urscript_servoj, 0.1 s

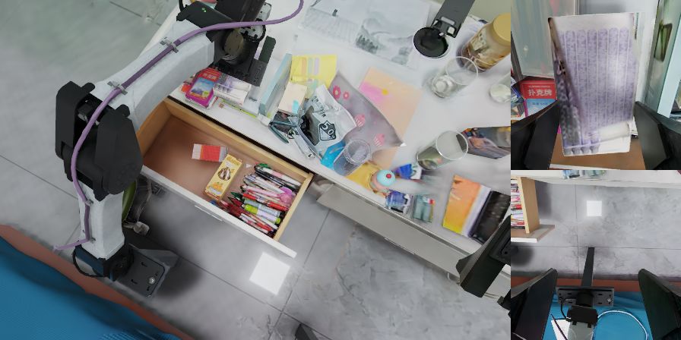R joints -11 86 109 -87 -6 -11, 275 -302 568, 45 2 -89, 2 -100 -1, 87. L joints -6 124 108 -48 -5 -8, 493 221 358, 44 4 -90, 7 -100 -1, 78. Camera 153 -3 1028, 22 12 -97, 47 -88 0
servoj([-0.1939, 1.4989, 1.9081, -1.5230, -0.1070, -0.1862]) # right
rq_move(0) # right
servoj([-0.0999, 2.1667, 1.8830, -0.8386, -0.0826, -0.1421]) # left
rq_move(27) # left

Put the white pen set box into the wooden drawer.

servoj([-0.0850, 1.9332, 1.6497, -0.7673, -0.0647, -0.1038]) # left
rq_move(66) # left
